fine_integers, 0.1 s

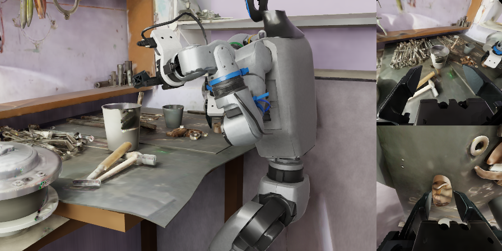R 209 -111 19, 9 -24 -97, 91 42 -1, 44. L 166 269 191, 88 -39 -27, -39 -92 7, 82. Camera -367 951 272, 53 -82 -21, -84 -54 -1
20920,-11130,1946,15758,24619,-2228,4371,16553,26906,19080,22631,-4001,16840,8172

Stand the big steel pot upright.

20923,-11107,2153,15704,24691,-2192,4410,16552,26899,19087,22635,-4014,16841,8180
